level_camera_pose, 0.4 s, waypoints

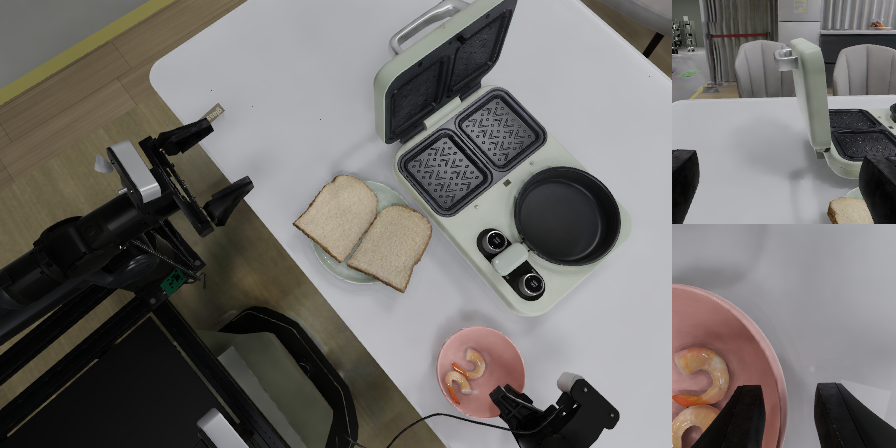R 267 712 -80, 5 93 37, 73 22 -65, 23. L -153 572 248, 81 2 58, 58 4 -81, 83. Camera 770, 0 97 26, 100 0 0
R567678230505593537573522435023 L462643312581502558558504419083

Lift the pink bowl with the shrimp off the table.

R566679230504593536574522436017
